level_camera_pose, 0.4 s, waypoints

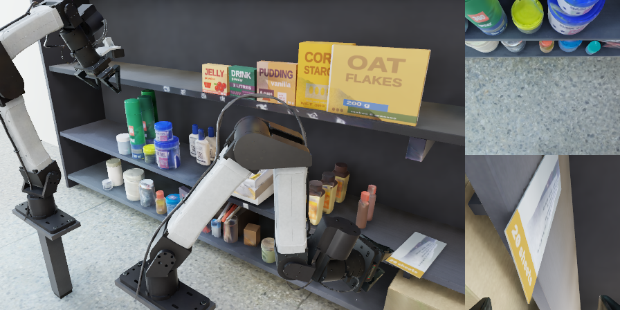R 330 530 643, 87 27 42, 26 -96 7, 50. L -377 254 1096, 29 89 36, 80 -2 -60, 98. Camera 565, 0 40 92, 100 0 0
R583633411587527542526404507050 L406563524529589536580498440098

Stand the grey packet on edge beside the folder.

R583633408588526541523403511050
